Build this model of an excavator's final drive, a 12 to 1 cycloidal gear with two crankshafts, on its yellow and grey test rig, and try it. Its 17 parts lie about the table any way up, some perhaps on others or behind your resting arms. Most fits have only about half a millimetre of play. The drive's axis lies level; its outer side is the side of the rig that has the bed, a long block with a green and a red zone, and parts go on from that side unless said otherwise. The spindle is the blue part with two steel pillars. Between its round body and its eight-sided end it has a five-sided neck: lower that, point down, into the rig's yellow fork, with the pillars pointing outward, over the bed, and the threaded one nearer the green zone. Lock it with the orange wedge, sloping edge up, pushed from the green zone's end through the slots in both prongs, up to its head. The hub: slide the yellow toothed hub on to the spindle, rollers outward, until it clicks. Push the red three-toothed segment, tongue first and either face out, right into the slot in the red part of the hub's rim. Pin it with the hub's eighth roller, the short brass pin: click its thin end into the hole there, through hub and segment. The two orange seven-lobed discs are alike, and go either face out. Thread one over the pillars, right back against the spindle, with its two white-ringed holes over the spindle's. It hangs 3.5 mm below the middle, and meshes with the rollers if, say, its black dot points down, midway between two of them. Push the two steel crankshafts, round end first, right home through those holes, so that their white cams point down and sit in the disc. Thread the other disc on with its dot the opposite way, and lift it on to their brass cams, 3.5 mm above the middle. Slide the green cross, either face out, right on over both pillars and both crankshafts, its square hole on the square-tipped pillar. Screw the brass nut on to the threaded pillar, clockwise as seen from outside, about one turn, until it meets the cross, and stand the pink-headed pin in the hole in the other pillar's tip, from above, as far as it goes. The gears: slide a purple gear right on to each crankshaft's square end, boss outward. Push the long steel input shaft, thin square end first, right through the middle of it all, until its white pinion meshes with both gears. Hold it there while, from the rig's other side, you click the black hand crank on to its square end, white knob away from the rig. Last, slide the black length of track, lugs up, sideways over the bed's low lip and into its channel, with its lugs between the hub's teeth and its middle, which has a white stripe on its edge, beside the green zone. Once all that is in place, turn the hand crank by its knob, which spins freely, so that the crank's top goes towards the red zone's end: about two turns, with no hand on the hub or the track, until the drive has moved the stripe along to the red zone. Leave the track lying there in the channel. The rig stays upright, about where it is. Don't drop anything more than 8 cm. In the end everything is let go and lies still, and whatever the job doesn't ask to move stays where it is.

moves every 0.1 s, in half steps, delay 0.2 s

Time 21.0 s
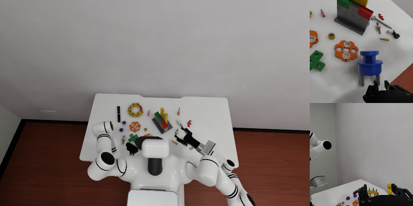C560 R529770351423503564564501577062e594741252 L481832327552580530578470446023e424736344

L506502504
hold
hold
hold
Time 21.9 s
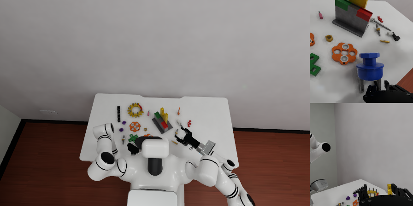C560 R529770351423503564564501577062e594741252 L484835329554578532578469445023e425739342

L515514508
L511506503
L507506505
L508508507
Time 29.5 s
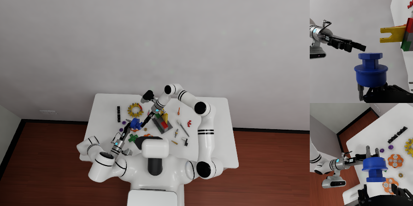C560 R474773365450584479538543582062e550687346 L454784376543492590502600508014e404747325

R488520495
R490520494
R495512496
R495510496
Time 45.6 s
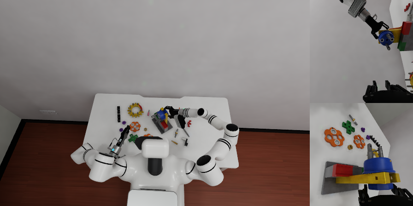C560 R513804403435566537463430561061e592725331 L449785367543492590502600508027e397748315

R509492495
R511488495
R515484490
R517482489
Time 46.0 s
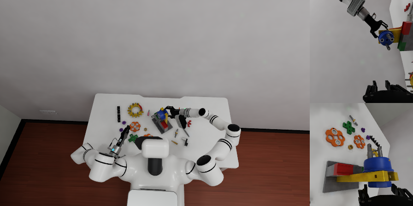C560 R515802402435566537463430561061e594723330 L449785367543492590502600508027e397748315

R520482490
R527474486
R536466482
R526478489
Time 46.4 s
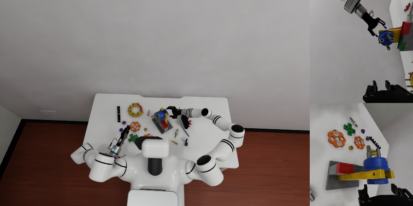C560 R518798399435566537463430561061e597720327 L449785367543492590502600508027e397748315

R510494497
hold
hold
hold
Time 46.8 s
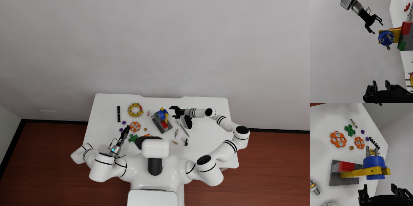C560 R522795398435566538463430561061e600718325 L449785367543492590502600508027e397748315

R505512502496512505460
R512524505489526510460
R514530506486532512471
R513528507486532512489
R513528509488530511500
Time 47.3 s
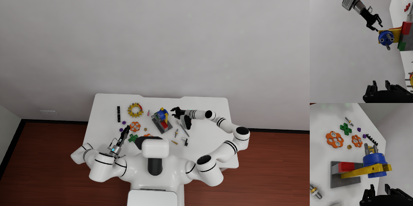C560 R524799399438566543477433570022e600719324 L449785367543492590502600508027e397748315

R513528509488530511500
R513528507488532511500
R511526508488532511500
R510524511488530511500
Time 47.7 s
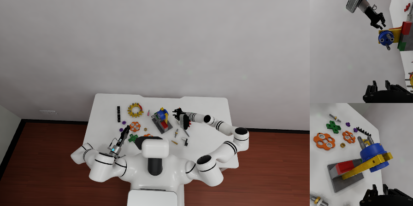C560 R527806400444566550501439580020e600720324 L449785367543492590502600508027e397748315

R510524511488530513500
R512526510488530513500
R511528508488530513500
R512526510489530514500
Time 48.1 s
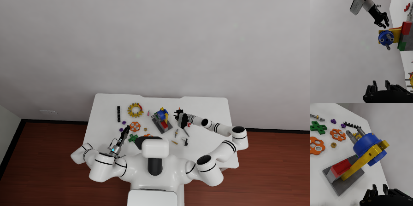C560 R530811402450566556524448582020e598721326 L449785367543492590502600508027e397748315

R512526510489532514500
R515530508489532514500
R511528508492530515500
R515530508492532515500
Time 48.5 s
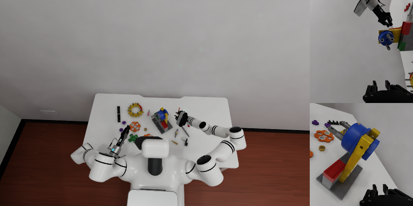C560 R532817404457566562547458578020e596725326 L449785367543492590502600508027e397748315

R514532506490532516500
R515530508491532518500
R514530506493532517500
R513532504493532517500
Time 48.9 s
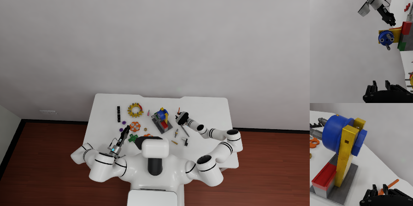C560 R536822406463565567568470566020e595732324 L449785367543492590502600508027e397748315

R512530505493530517500
R514530506493530517500
R514530506494532519500
R513530504495530516500
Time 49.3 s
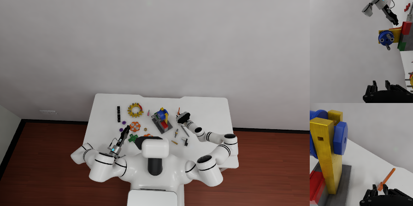C560 R539828408471564571585482550020e592739321 L449785367543492590502600508027e397748315

R510528502496524513500
R506520504497520511500
R504512500498510505500
R503510501498510505500
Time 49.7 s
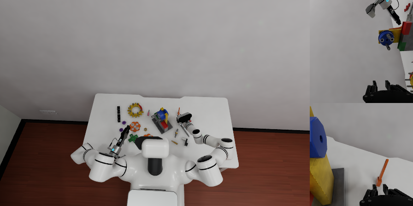C560 R541833409478564574594492534020e589746319 L449785367543492590502600508027e397748315

R508512503496512506500
R506514504497514508500
R507512505497514508500
R504512500498512505500
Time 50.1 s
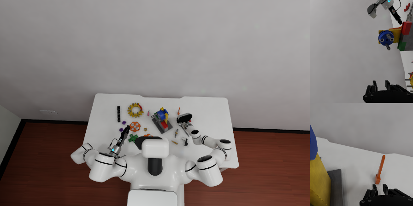C560 R542835410481564575596497526020e587748318 L449785367543492590502600508027e397748315

R503506501499506503500
hold
hold
hold
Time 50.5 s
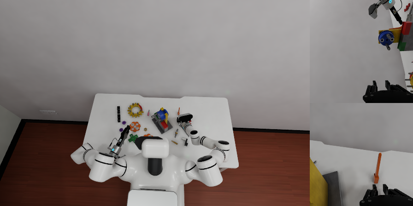C560 R542836410483564575598500522020e585750317 L449785367543492590502600508027e397748315

hold
R498510514
R497520524
R491512518
R488512513500496500500
R493512517
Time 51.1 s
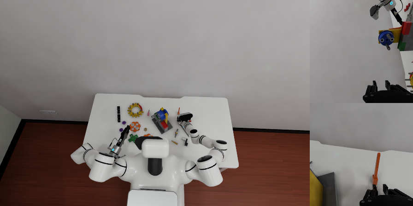C560 R543839413483564575598500522020e582751318 L449785367543492590502600508027e397748315

R494512514
R490510512
R492510511
R493506508
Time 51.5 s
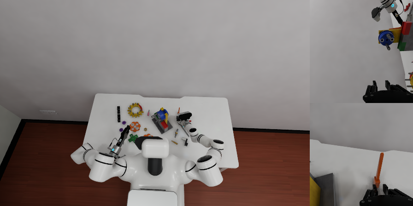C560 R542842416483564575597500522020e578753320 L449785367543492590502600508027e397748315

R492506506
R496506509
R496504505
R495502503501498502492
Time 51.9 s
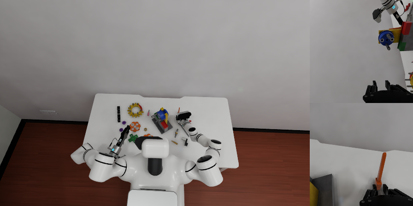C560 R542843417483564575597500522020e576754320 L449785367543492590502600508027e397748315

R496502502501498502492
R499506498500500500483
R497502499500500500487
R499502498498500501490
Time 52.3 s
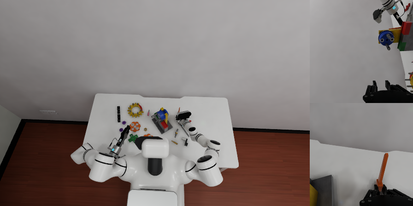C560 R541843418482564575597501523011e574755320 L449785367543492590502600508027e397748315

R499502498498500501490
R500502500500500500490
R499502498
R499502498
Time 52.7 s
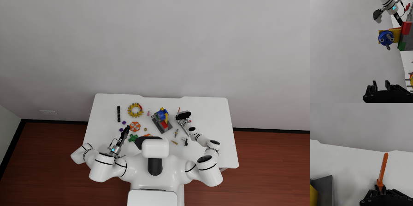C560 R541843418482564575597501523011e574755320 L449785367543492590502600508027e397748315

hold
hold
R501490497
R501478497
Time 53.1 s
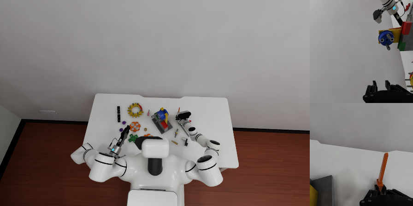C560 R541843418482564575597501523011e574755320 L449785367543492590502600508027e397748315

R505456504
R507440510
R508458512
R508482512
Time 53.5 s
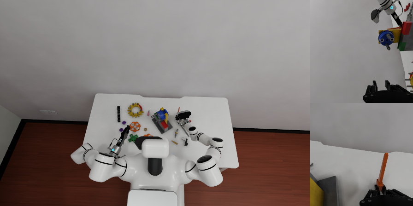C560 R540837417481564574597502523011e579750322 L449785367543492590502600508027e397748315

R503494505
R500494504
R500494504
R498496505
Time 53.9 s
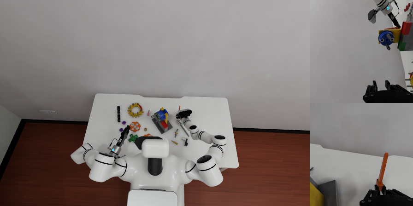C560 R541835418482564574597501523011e582747324 L449785367543492590502600508027e397748315

R500496504
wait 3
R495492503496506506490 L509506527498500501500
R489486505494514514490 L519510555497500504500
R488482508494516519490 L524508569498500505500
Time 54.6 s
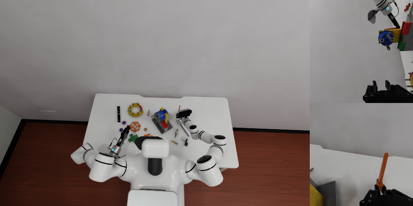C560 R541834418482564574598503522011e582746325 L450786369543493590502600507027e397748316

R495490503495510512490 L516504541
R496490505495510512490 L516506541499500503500
R491486505492514515490 L522512556497500504500
R488482506493516517490 L528510569498500505500
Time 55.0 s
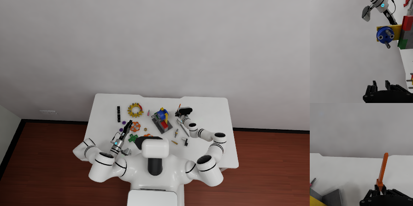C560 R539832419482565573598513513011e582744327 L453788379543495590499600506027e400746322

R494490505497510511490 L518504540
R495492503495510512490 L518504540499500503500
R491488505493514517490 L522512556496500505500
R488482508494516519490 L527510570498500505500
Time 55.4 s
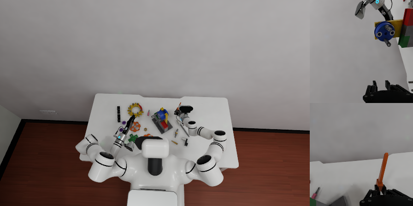C560 R537829420482567572597523503011e581742329 L457790390543498590495600505027e403744327

R493490504497510511490 L516504541
R493490504495510512490 L517504538499500503500
R491486505493514517490 L522512556496500505500
R490482507493516517490 L527508570498500505500
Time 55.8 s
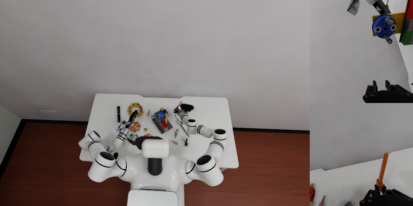C560 R535827421481568571594533493011e581740330 L460792400542501591492600503027e407742332

R495490503494510510490 L518504540
R493490504495510512490 L520506539499500503500
R491486505495514516490 L524512555496500505500
R488484506494516519490 L528508569498500505500
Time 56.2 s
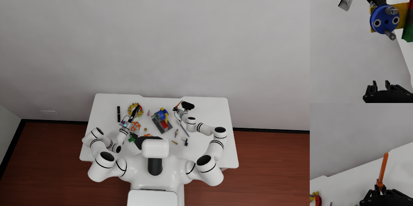C560 R533824422481569570590541485011e581738332 L464793410542503591489599502027e410741335

R493492504495510512490 L518504540
R493490504495510512490 L519506537499500503500
R491486505492516515490 L522512556496500505500
R489484505493516517490 L528508569
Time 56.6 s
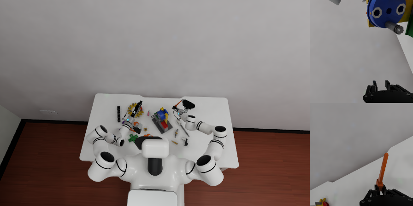C560 R531821423480569569583550474011e581736333 L467795422541506591486599500027e417741338

R493490504497508511490 L520504539
R491488505494514514490 L511502508
R483480506489522523490 L504502498
R477476507489524528490
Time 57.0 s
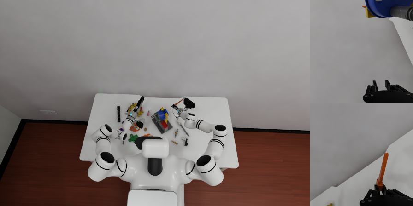C560 R530818424480570568574557464011e580735334 L471796430541507591484599499027e421742340

R479478508488526529490
R479482506487524527490
R477480507489524526490
R477482507489526526490
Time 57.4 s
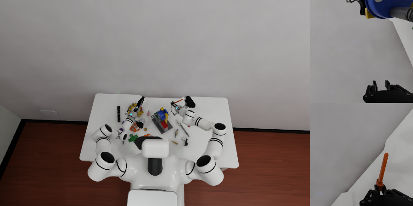C560 R525814426477572566554566447011e579734336 L471796430541507591484599499027e421742340

R474484506488526524490
R473484505486526525490
R473484505487524527490
R474486506489526526490
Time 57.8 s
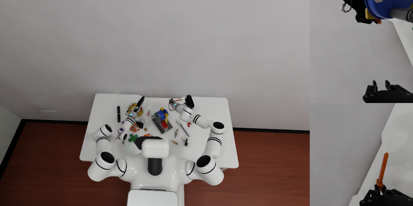C560 R520809428476573564529568433011e576733338 L471796430541507591484599499027e421742340

R473488505488526524490
R469486505485524523490
R471486506486526525490
R469488505488526524490
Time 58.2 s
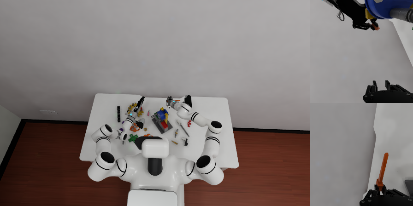C560 R515806429475574562503565424011e572733339 L471796430541507591484599499027e421742340

R468492503487524522490
R466490504486524525490
R466488504486526525490
R468490503485526523490
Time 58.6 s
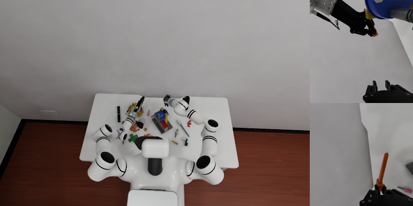C560 R509803431473575560477556420011e567733341 L471796430541507591484599499027e421742340

R463492503485524523490
R463492503485526523490
R462492501485526523490
R462492501485526523490
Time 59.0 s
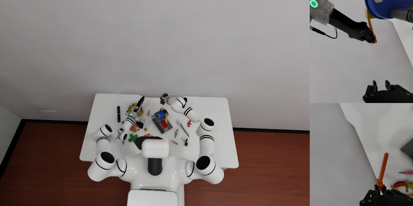C560 R504801432471576558456543421011e561732343 L471796430541507591484599499027e421742340

R465492502485526523490
R463492503485524523490
R463492503485524523490
R462490501485526523490
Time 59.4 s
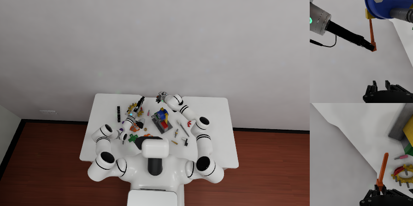C560 R497799433469577555433524430011e554730344 L471796430541507591484599499027e421742340

R465490502487526522490
R478496500493514513490
R481496498493512513490
R482494496490518516490
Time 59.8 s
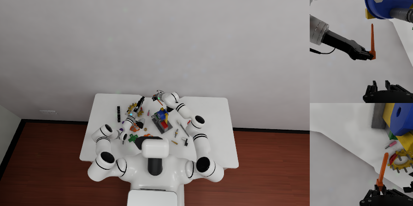C560 R491797434467577554420508440011e548728345 L471796430541507591484599499027e421742340

R485496497492512511490
R496500493
R504502487
R511504486
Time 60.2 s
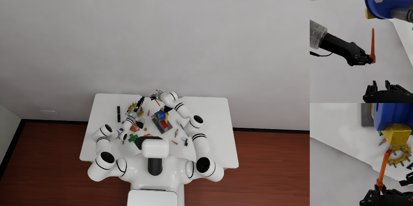C560 R488796433465577553416499446011e548728345 L471796430541507591484599499027e421742340

R514504488
R512502489
R510502493
R505504497
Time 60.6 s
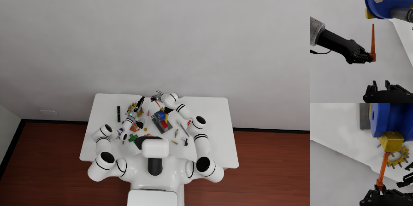C560 R489796430465577553416499446011e551730345 L471796430541507591484599499027e421742340

hold
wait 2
R504502495499502503490
R506502490
R511502490
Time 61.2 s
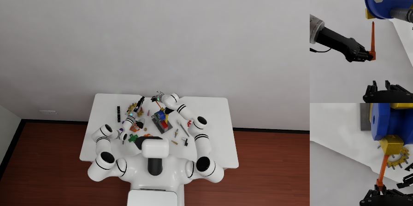C560 R490796430465577553415498447011e553731344 L471796430541507591484599499027e421742340

R511502490
R509500491
R509500491
R505502493
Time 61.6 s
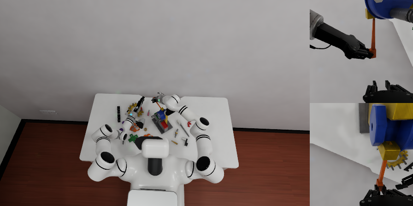C560 R491796428465577553415498447011e556732344 L471796430541507591484599499027e421742340

R504502498
hold
hold
hold
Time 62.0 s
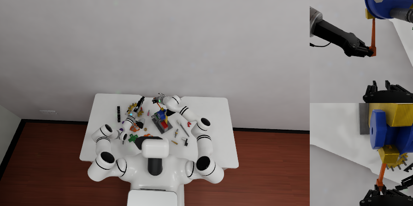C560 R492796427465577553415498447011e557733343 L471796430541507591484599499027e421742340

hold
R505500493
R510500484
R512504480
R513504482
R513502482
R514502479
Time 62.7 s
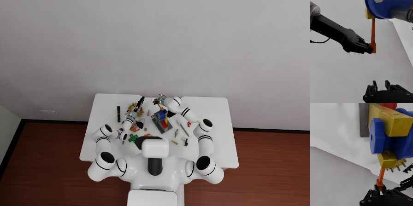C560 R494796423465577553415498447011e561734342 L471796430541507591484599499027e421742340

R514502479
R513502482
R508502489
R506502490
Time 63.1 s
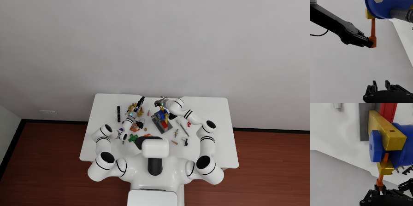C560 R496796420465577553415498447011e565735340 L471796430541507591484599499027e421742340

R508500489
R506500490
R507502492
R507502492
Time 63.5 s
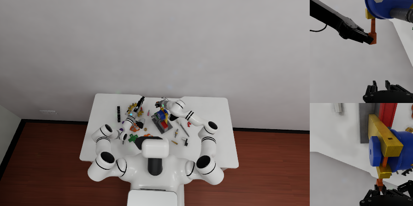C560 R497796418465577553415498447011e567736339 L471796430541507591484599499027e421742340

R506502490
R506500490
R505500493
hold
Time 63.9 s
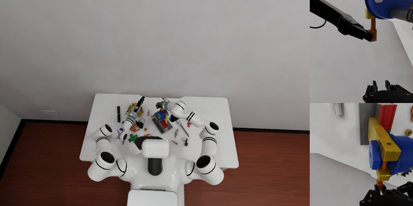C560 R498796416465577553415498447011e568737339 L471796430541507591484599499027e421742340

hold
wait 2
R503502496
R506502490
R508502489
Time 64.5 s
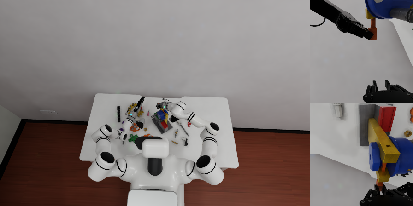C560 R499796415465577553415498447011e570737338 L471796430541507591484599499027e421742340

R508500489
R508500489
R508502489
R506502490
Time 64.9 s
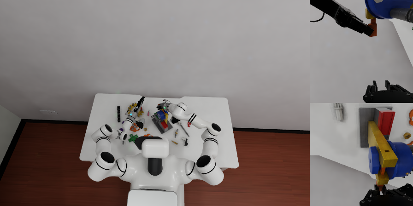C560 R500796413465577553415498447011e572738337 L471796430541507591484599499027e421742340

R505500493
R505502493
R505502493
R504502495
